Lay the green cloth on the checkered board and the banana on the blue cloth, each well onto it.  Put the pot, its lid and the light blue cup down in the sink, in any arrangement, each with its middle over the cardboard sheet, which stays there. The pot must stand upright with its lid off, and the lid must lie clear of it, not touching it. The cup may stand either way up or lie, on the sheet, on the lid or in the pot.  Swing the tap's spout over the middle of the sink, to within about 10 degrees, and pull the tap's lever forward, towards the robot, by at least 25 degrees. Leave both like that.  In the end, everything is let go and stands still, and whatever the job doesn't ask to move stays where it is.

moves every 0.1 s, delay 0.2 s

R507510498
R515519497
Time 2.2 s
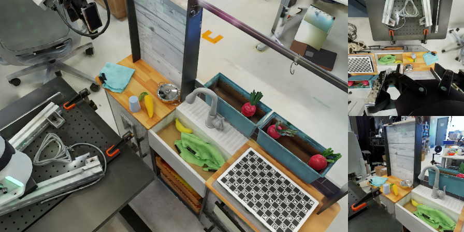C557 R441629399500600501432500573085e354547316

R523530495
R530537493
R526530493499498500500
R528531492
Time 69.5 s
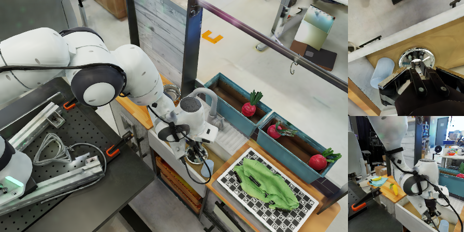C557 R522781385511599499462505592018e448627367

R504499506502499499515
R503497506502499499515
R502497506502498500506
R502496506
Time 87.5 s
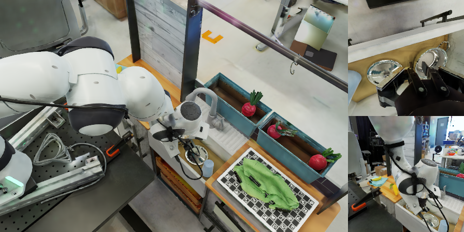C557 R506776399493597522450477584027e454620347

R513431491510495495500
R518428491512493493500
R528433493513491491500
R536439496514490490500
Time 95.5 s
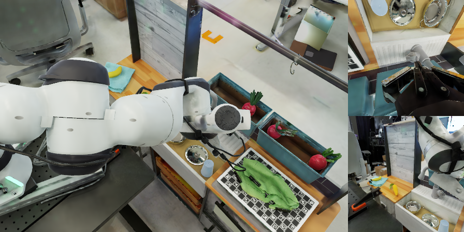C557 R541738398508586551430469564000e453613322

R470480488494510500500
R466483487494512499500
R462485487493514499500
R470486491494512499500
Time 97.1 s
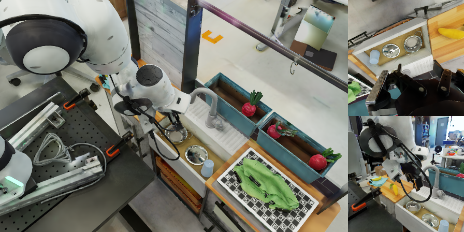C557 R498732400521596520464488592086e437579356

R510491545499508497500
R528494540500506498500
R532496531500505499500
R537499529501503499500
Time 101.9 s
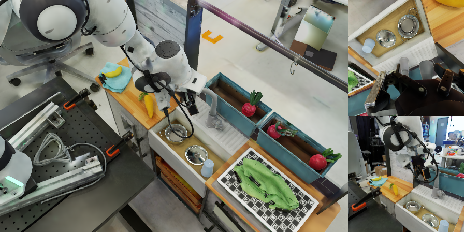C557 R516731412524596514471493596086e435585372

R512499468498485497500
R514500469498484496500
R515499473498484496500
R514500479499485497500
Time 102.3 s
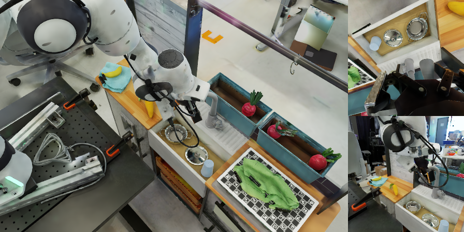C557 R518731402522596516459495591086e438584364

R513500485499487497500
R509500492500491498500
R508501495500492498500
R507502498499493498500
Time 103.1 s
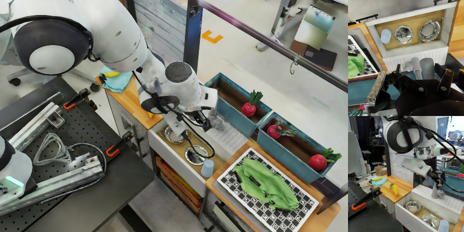C557 R522730394522596518444498583086e442583354

R510504496499495499500
R508504499500496500500
R507505502
R506505503
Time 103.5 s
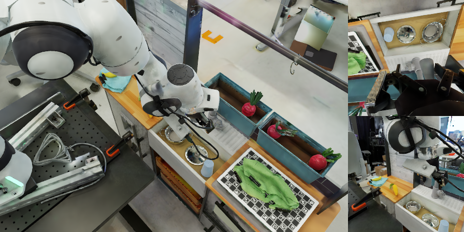C557 R523729392522596518440499580086e442583352

R506505503
R506505502
R505506502
R505506502
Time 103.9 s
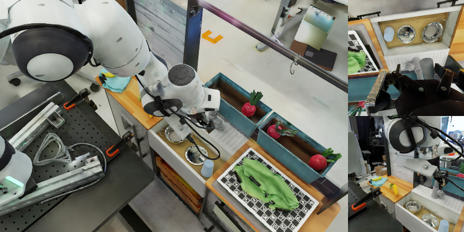C557 R523729392522596519439498579086e442583351

R503506501
R502504501
R501502500
hold
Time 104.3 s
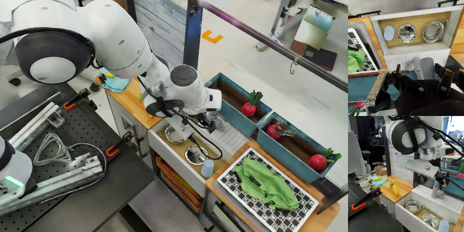C557 R524731392522596519438498579086e443585351

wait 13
R491498499
R483497498
R472492490
R466488483
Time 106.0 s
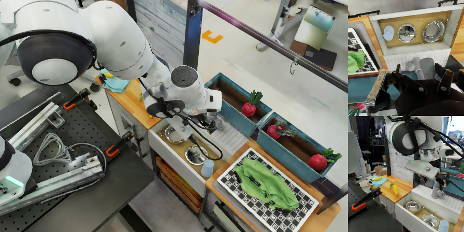C557 R524731393522596519439498579086e443585350

R469487482
R472485480
R476485482
R478486484
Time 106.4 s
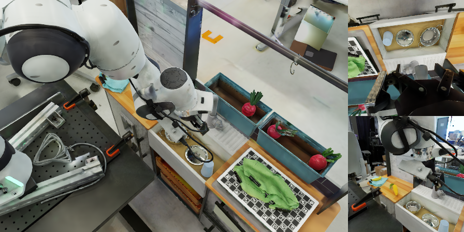C557 R516729389522596519439498579086e441580348

R481488486
R484490488
R487491489
R489492490
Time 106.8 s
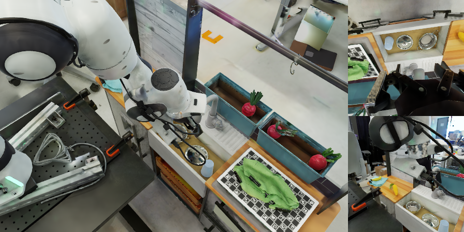C557 R511726386522596519440498580086e438576346

R490493491
R490493491
R491494492
R493495494
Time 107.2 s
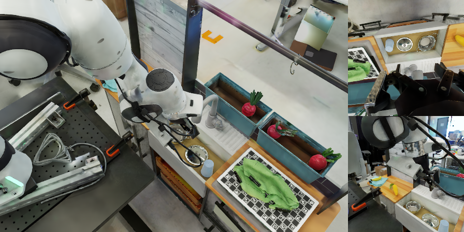C557 R508724384522596519440497580086e437574344

R496496495
R498497496
R499497497
R499498497
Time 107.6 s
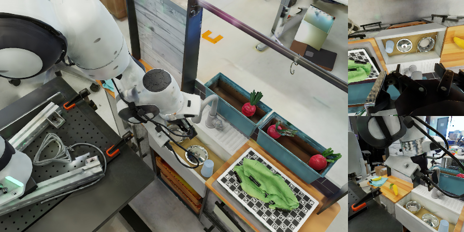C557 R507724383521596519440497580086e436573344

R499498497
R499498497
R499499498
hold
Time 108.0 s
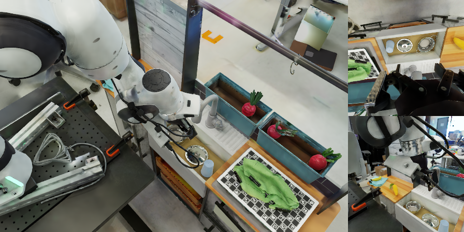C557 R507723383522596519439498579086e436572343

hold
hold
hold
hold
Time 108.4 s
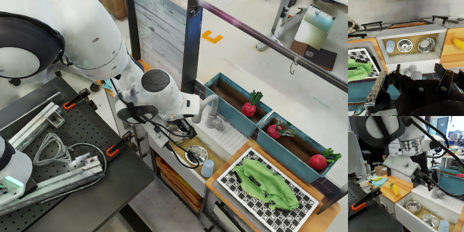C557 R506723382522596519438498579086e436572343

hold
hold
hold
hold
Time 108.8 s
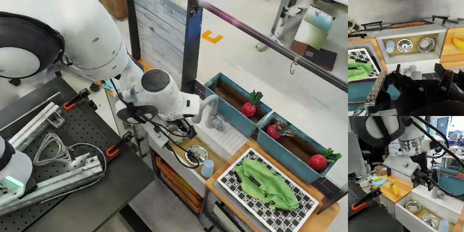C557 R506723382522596519438498579086e436572343

hold
hold
hold
hold
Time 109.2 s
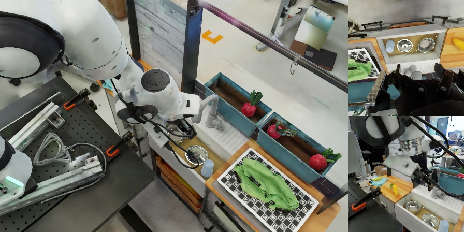C557 R506723382522596519439498579086e436572343

hold
hold
hold
hold
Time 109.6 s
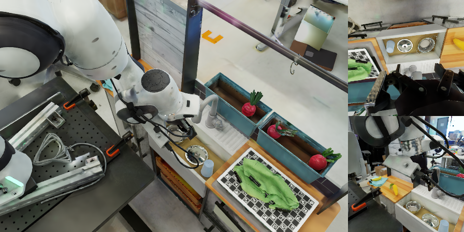C557 R506723382522596519439498579086e436572343

done
